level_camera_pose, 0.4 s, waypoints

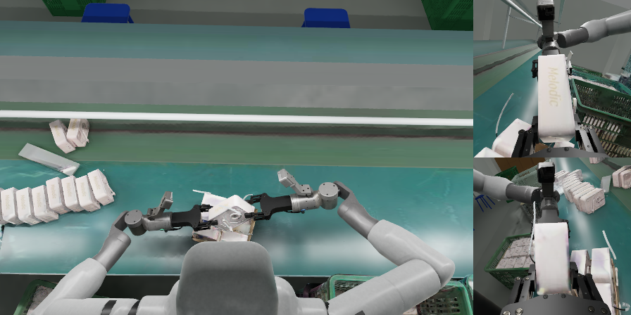R 55 990 296, -98 18 -10, -4 33 94, 42. L -55 1021 280, 99 -9 7, 4 -33 -94, 42. Camera 1258, 2 90 44, 100 -2 0
R514748324402518490496533594042 L486755320599491507504467406042

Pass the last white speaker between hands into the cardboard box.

R514748324402518490496533594000 L486755320599490507504467406053
